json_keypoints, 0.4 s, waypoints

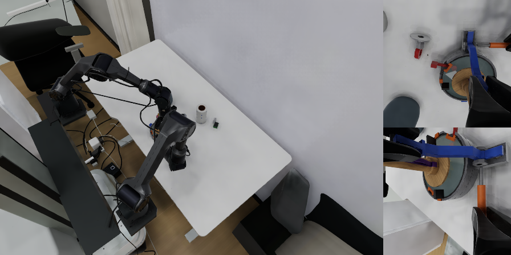R 252 -81 30, 15 74 -65, 18 -67 -72, 9. L 316 -26 108, 0 2 -100, -96 -28 -1, 13. Camera -2 -611 1095, 34 43 -84, 78 -62 0
{"right": {"points": [234.0, -170.4, 108.2, 249.0, -71.6, 40.1, 254.3, -91.0, 19.3]}, "left": {"points": [315.2, -28.2, 228.4, 299.7, -30.6, 108.3, 331.4, -21.4, 108.5]}}

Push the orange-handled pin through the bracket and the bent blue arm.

{"right": {"points": [234.8, -169.5, 110.1, 250.4, -73.7, 38.9, 254.4, -87.1, 24.6]}, "left": {"points": [315.4, -28.2, 228.5, 306.0, -28.9, 108.5, 325.3, -23.3, 108.6]}}
